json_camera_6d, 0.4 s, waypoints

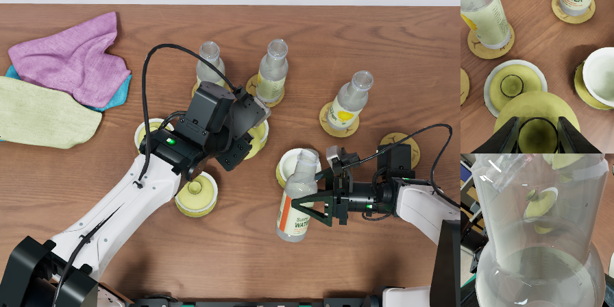R 137 79 822, -97 -4 22, 22 -46 86, 61. L 26 -37 812, 50 -14 86, 65 72 -25, 27. Camera 913, 2 -34 -94
{"right": {"position": [0.137, 0.079, 0.822], "rotation": [-0.072, -0.886, -0.458, 0.215, -0.462, 0.860], "gripper": 0.061}, "left": {"position": [0.026, -0.037, 0.812], "rotation": [0.580, -0.678, -0.451, 0.645, 0.721, -0.254], "gripper": 0.027}}

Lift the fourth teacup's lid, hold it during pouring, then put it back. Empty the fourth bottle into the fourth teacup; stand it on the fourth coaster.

{"right": {"position": [0.136, 0.078, 0.818], "rotation": [-0.064, -0.883, -0.465, 0.199, -0.468, 0.861], "gripper": 0.049}, "left": {"position": [0.026, -0.036, 0.812], "rotation": [0.582, -0.672, -0.458, 0.635, 0.728, -0.259], "gripper": 0.015}}
